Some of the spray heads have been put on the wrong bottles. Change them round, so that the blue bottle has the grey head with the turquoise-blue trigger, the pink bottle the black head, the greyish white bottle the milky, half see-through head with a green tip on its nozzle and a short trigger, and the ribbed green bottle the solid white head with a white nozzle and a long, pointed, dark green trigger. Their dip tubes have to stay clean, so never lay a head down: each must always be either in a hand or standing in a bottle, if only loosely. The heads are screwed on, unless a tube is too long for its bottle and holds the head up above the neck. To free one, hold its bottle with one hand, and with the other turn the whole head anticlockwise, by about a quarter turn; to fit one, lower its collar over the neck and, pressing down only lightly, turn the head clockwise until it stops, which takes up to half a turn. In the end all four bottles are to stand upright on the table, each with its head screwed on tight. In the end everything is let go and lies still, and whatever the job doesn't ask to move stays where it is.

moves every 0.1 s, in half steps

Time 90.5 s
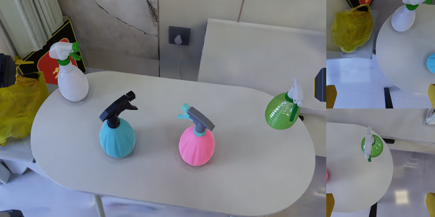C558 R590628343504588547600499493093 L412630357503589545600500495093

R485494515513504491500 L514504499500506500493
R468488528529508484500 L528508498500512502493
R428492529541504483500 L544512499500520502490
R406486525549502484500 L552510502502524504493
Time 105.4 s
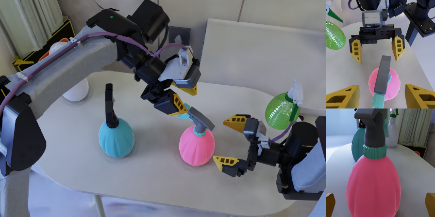C558 R536681344406508534533496594092 L518650351572560465454503411044

R506524500500486504500 L519506489499528480500
R504508498504494502500 L514500495497516486500
R504494496508498499500 L508496497495508490500
R504494496508500499500 L508496499493506490500
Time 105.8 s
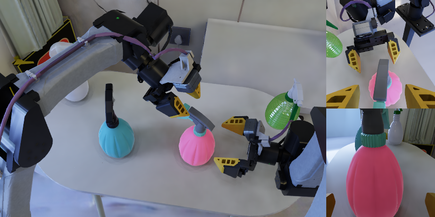C558 R536684345405507530530499596092 L519650350571558461448506415044

R506500502506504498500 L506502504496504494500
R509506507502508498500 L505506508496502498500
R509506507502508498500 L505506508
R508506505502508498500 L505506508
R508506505502506498500 L505506508
R509506507504506498500 L505506508
R508506505502506498500 L504506506
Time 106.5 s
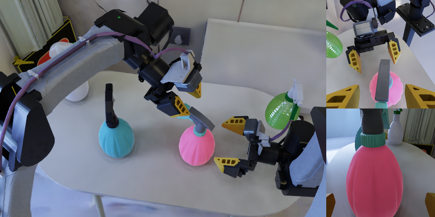C558 R536684345405507530530499595092 L519651350571558461448506415044

R506506506502506498500 L502504504
R506506506502506498500
R506506506502506498500 L500496502
R506506506502506498500 L500496502
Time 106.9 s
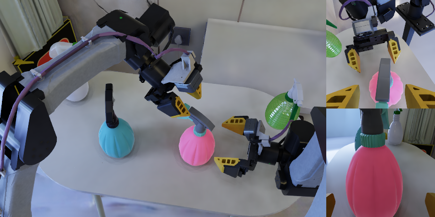C558 R536684345405507530530499595092 L519652350571558460448505415044

R506506506502506498500 L500496500
R506506506502506498500 L500496500
R506506506502506498500 L500496500
R506504504502506498500 L500496500
R504504502
hold
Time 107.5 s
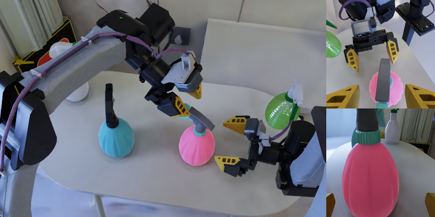C558 R537685346406508532532499595092 L519652350571558460447505415044

hold
hold
hold
hold
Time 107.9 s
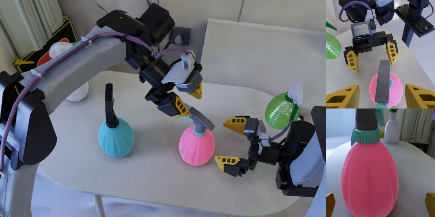C558 R537685346406508532532499595092 L520651350571557459447505415044

hold
R500498496
R500500496
hold
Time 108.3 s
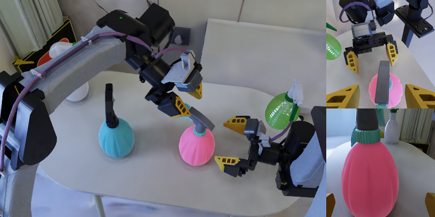C558 R537685346406508533533498595092 L520651350571557459447505415044

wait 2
R500500494494500500500 L508516499494498504500
R499502490490500503500 L514530495489498509500
R485500493492494503500 L521548488492506507500
R472498498494488502500 L527558484498516504500
R464498503496486502500 L528552478502518502500
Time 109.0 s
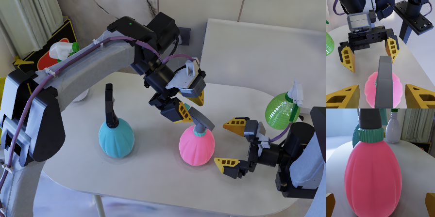C558 R536685345405508531531499595092 L522659349568558455445500417044

R460498505496484502500 L526542478504518500500
R462496507496486502500 L517524483504512498500
R465494509498486502500 L511510489504508498500
R463496509496486502500 L508502493
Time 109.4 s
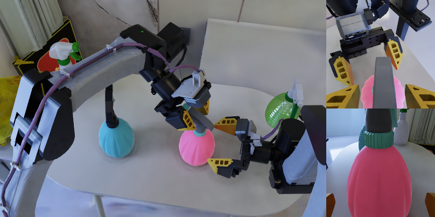C558 R531685345403508524524499597092 L524664347565558451440500420044

R463498509496486502500 L506500494
R460502507496486502500 L506500496502502500460
R460502507496486502500 L506500494502502500460
R460506507498484502500 L506498494500500500477
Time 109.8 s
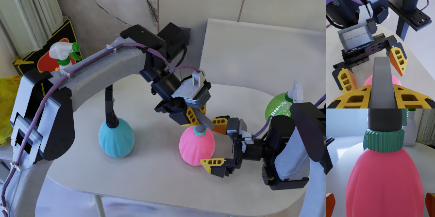C558 R526687345402508518518500598092 L524664347565558451440500420016

R459506509500484502500 L504498494498500502484
R462508507502486500500 L504498494498500502484
R464510505502486500500 L504498494500500500484
R470510502502488500500 L504498496
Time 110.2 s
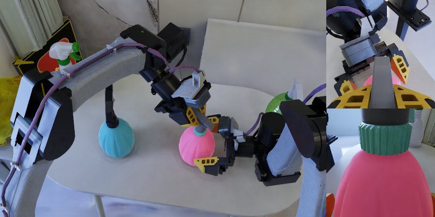C558 R522688346401508513513499599092 L524664347565558451440500420016

R474514500500490500500 L504498496
R480510499500492500500 L504498496
R484504497500492500500 L504498496
R492498501500496500500 L504498496
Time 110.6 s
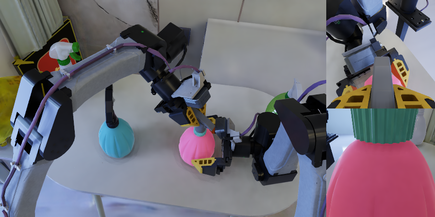C558 R521690347401508512512499599092 L524664347565558451440500420016

R500496504498498500500 L504498496
R500498504 L504498496
R498498504 L504498498
R496496502
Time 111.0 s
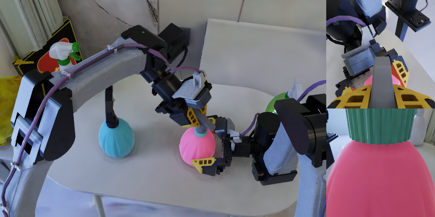C558 R521690346401508512512499599092 L524664347565558451440500420016

R496496502
R496496502
R496496502
R496496502
R496494502
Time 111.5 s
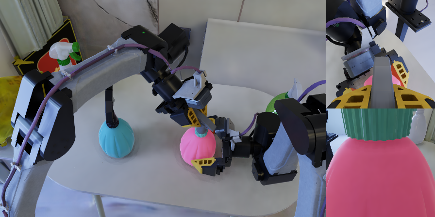C558 R521691347401509512512500599092 L525664347565558451440500420016

R496494502
R496494500
R496492500
R496492500
R496492500
R496492500
R498492500
R498492500
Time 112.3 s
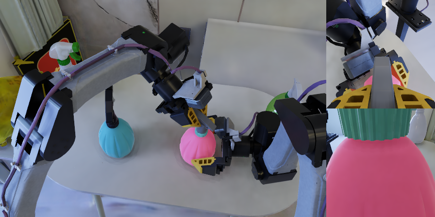C558 R521691347401509511511501599092 L525664347565558451440500420016

R498492500
R498492500
R498492500
R498492500
R498492500
R498492500
R498492500
R498492500
R498492500
R498496500502500502480 L500512498498500502490
R500498500500500500480 L500524498496502504490
R500498500500500500483 L507524508500500500490
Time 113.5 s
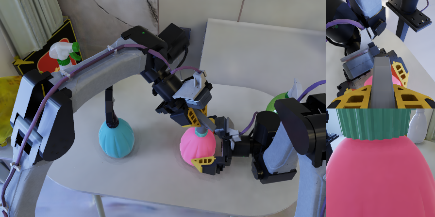C558 R521691347401509511511501599089 L525664347565558451440500420016

R500498500500500500484 L513522515504498498490
R500498500500500500484 L530504528511478491490
L543486539519462485490
L541478545519436483490
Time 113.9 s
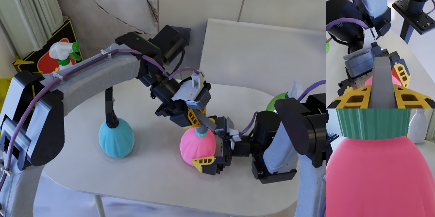C558 R521691347401509511511501599089 L525664347571557458449501414016

L540470549517416485490
L531470546511406485490
L525470544503400488490
L517474543499398488490
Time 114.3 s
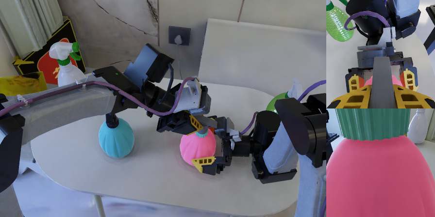C558 R521691347401509511511501599089 L525664346581558491486504401016

L509476539497396488490
L503480536495396488490
L495482534495396488490
L490484531493396488490
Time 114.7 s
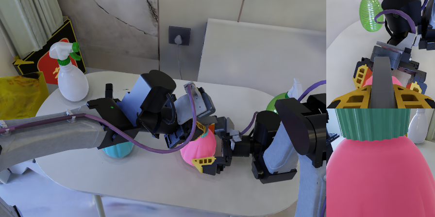C558 R521691347401509511511501599089 L524664346577558527531502405016

L484486527495396490490
L486492523495398492490
L489498519496402496490
L489504513496420502490
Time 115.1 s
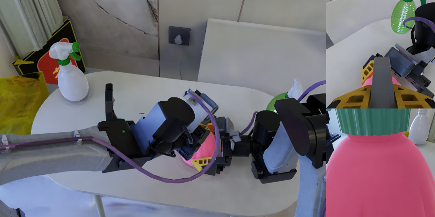C558 R520690346401508509510500600089 L524663346560557556568501427016

R500502504 L491512509497436508490
R500504502 L494516506497462508490
R500504502 L496516504499478508490
L494502502499490508490
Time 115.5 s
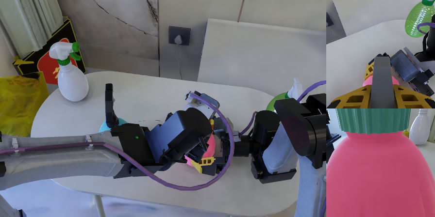C558 R520690346401508509509500600089 L523663346550558565579500439016

L490488501499492508490
R502502502500502500514 L490466501501494508490
R502502504498502500505 L488448499501494508490
R510498501498504500500 L484414495502494506490
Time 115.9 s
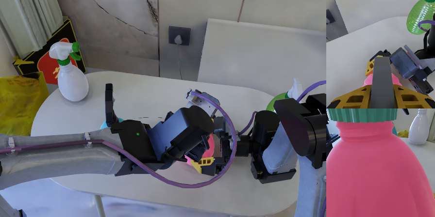C558 R520690346401508510510501600092 L522661345547561564580502440016

R516492501500506500500 L482378497504494500490
R530482494502512500500 L480352495506494496490
R539472485502514500500 L478344498506494494490
R555476478504518500500 L480368499504494498490
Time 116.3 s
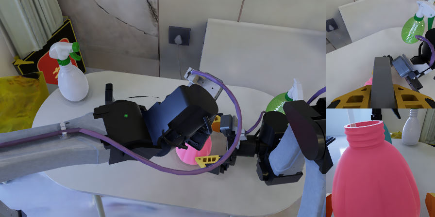C558 R524687347402508517517501599092 L522642344549560563579500439016

R565482481506522498500 L482394499502494504490
R569496481506524498500 L484416501500494506490
R569502481506526496500 L490428505502494506490
R557502480496524496500 L497450508502494506490
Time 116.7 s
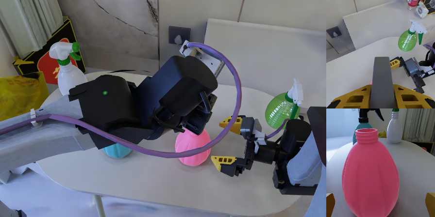C558 R536685346406509532533501594092 L520625343550559564579498439016

R549496480490524497500 L501472510501494508490
R521470482476524500487 L468478528502486506490
R499456484462526503487 L433470547504478502490
R472434500456530503484 L400452558508470495490
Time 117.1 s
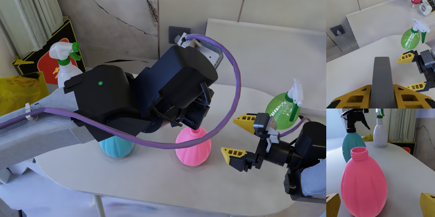C558 R540673346412510546546501589078 L516624344546561564581500441016

R455430515452536502491 L372428562511464487490
R434450527442542498486 L358412555515462483490
R427464541435550491491 L352410553517460483490
R415494544428558479486 L348418553519456485490
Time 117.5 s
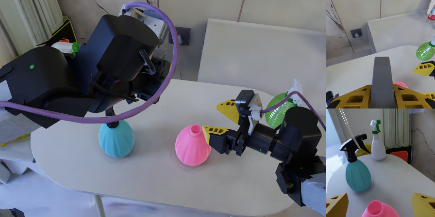C558 R525655347417515554556515581061 L496612351541555573589495454016

R411518543424564470491 L346426554519454487490
R408526535429568461486 L345428552519452489490
R410526531436572455491 L345424550521452486490
R412526527448576452494 L347414545523452484490
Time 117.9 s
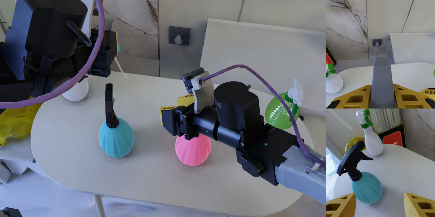C558 R502649351434542562575529560046 L473602358529547584596489473016

R415520520458576451500 L351404541527452482490
R421522514470574450500 L360404536529456482490
R426522509478572451500 L368402536531458482490
R438530507486564453500 L382402531533462482490
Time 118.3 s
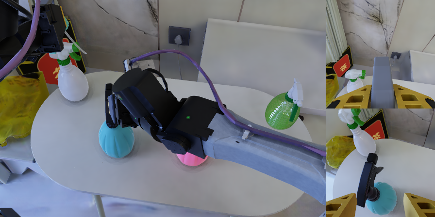C558 R480645353462560570593522530045 L451594364511539591599484495016

R446538504493556454500 L400398529535468481490
R476546502495540458500 L432410523531478486490
R496546498495528464500 L455422517527486488490
R518542495496516470500 L477436510523492492490
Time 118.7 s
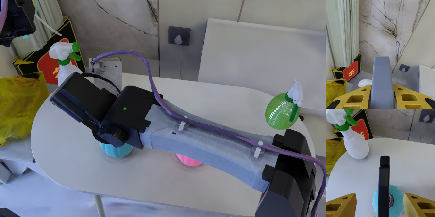C558 R471647354483565574598513512045 L440589367502534594598480506016

R516532497498508476500 L484442507522496494490
R502530494497498482500 L488446505520496495490
R487528493497492488500 L486450503518496495490
R483526493497492490500 L486452503516494497490
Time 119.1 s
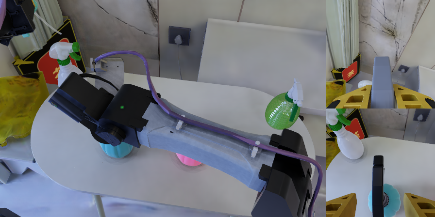C558 R472647354486566574599511509045 L440589367502533594598479505016

R485528493497492488500 L486452503518494497490
R485528493497492490500 L486450503518494497490
R485528493497492490500 L486452503516494497490
R485528493497492490500 L486452503518494497490
R485528493497492490500 L488452503518494497490
R485528493497492490500 L488452503516494497490
R485528493497492490500 L488452503516496495490
R488524495497494490500 L486452503518494495490
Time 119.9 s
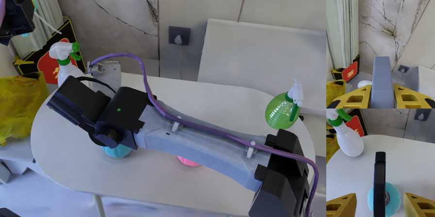C558 R471650353487567573599508511045 L440589367502533594598479505016

R494514498498496494500 L488452503516494497490
L486454503516494497490
R500492500 L486454503516494497490
R500490502 L488454503516496497490
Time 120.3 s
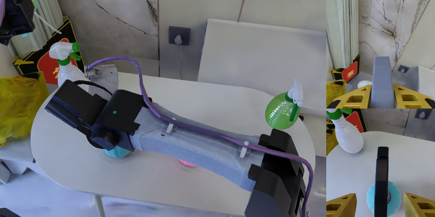C558 R470652353487568572599506512045 L440589367502533594598479505016

R502490502 L488454503516494497490
R500490502 L486454503516494497490
R502492502 L486454503516494497490
R502492502 L488454503516494497490
R502492502 L488454503516494497490
R502492502 L488454503516494497490
R502492502 L486454503516494497490
R502492500 L486454503516494497490
R502492502 L488458505516496497490
R502492502 L488464505514496497490
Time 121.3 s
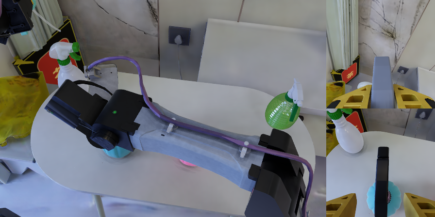C558 R470652353487568572599506513045 L440587367502532595598479505016

R502492502 L490464505514496497490
R502492502 L490464505514496497490
R502492502 L492466505514496497490
R502492502 L492466505512496497490
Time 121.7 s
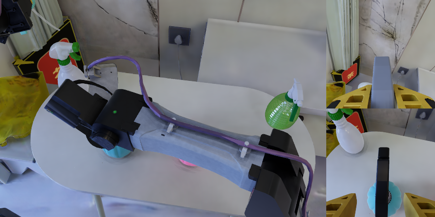C558 R470651353487568572599506513045 L440587367502531595598479505016

R502494502 L492466505512496497490
R504498500 L492466505512496497490
R504500500 L492468505512496497490
R504500500 L492468505512496497490
R504502500 L492468505512496497490
R513520509497498488500 L492468505512496497490
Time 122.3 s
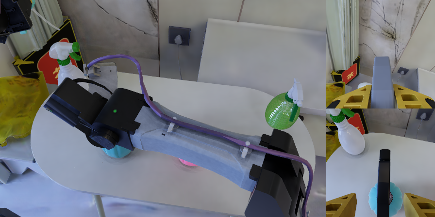C558 R470650353486567573599507513045 L440587367502531595598479505016

R520540521497496480500 L492468505512496497490
R516554531495506486500 L492470505512496497490
R511562535494516494500 L492478505508496497490
R511562537492518499500 L494488502504496500490
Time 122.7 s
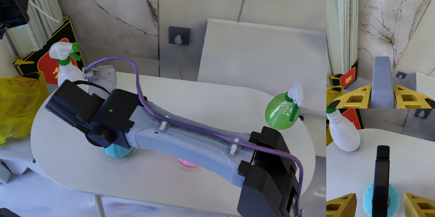C558 R470657356491570571599501512045 L439583367502527596597477504016

R508550531494518502500 L494494502
R508528523496514504500 L494496502
R507514518498512504500 L496498504
R505506514500510504500 L496498504
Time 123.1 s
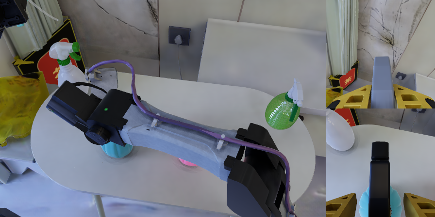C558 R470662358494571570600501508045 L439583367503526596597477504016

R509506511500508502500 L496500504
R504506500500504500460 L496502504
R497506490500500498460 L496502504
R497506492500500498475 L496502504
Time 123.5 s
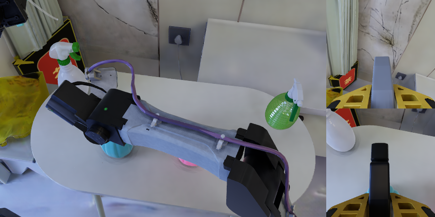C558 R470662358493571570600501508016 L439583367503526596597476504016

R504506498500502498484 L496502504
R504506498500502498484 L496502504
R504506496500502498484 L496502504
R502506496 L496502504
R502506496 L496502504
R504506498 L498502504
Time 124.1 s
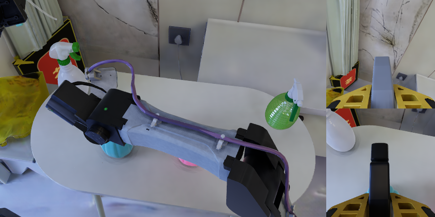C558 R470662358493571570600501508016 L439582367502526596597477505016

R504506498 L500502504
R504506498 L500502504
R504506498 L500502504
R504506498 L500502504
R504506498 L502502504
R502506498 L500502504
R504506498 L500502504
R502506498 L500502504
R504506498 L502502504
R502506498 L502502504
R504506498
R504506498
R504506498
R504506498
R502506498
R504506498
R504506498
R502506498
R480498507505490508490 L508512493496504504490
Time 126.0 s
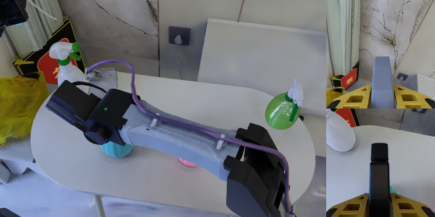C558 R470662358493571570600501508016 L439583368501526596597477505016

R459488519509476517490 L513526489493506509490
R447482512511440519490 L511538483489508513490
R446478498511408517490 L506548477485508517490
R459480483507386510490 L500556470483506519490
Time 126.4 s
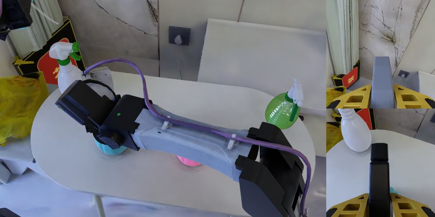C558 R466661359473567569594504533016 L440585368502528596598481504016

R468486476506374504490 L495558460482506521490
R488490473502392500490 L493562456482506521490
R504496472498414496490 L491562457482506521490
R510478475498446494490 L491564459480506522490
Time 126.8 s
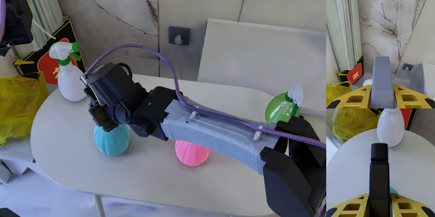C558 R464661358446568550571504571016 L440590363502532595599488502016

R516458479496472494490 L491564461480506522490
R510446467491482493490 L491566461480506524490
R499436460489486493490 L491568459480506524490
R496408476494490498490 L491566459480508524490
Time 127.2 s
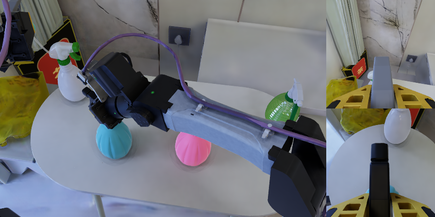C558 R465655356446572544565503576016 L440595360502537593600496499016

R499400490496494500490 L489564459482506521490
R504402504 L491566459482508521490
R511414513496498496490 L493566458481508519490
R515428509493498492490 L495566460481508517490
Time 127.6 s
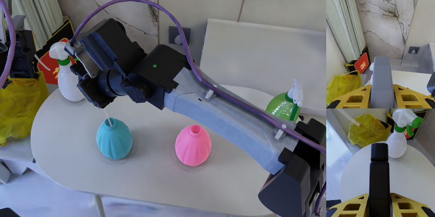C558 R463636357443569545565504576016 L440600356503541591600502496016

R518434501491496493490 L497564462481508517490
R522446498491496493490 L501566464481510513490
R526458494491498493490 L505566464481510511490
R525476490491498491490 L509564465480510507490
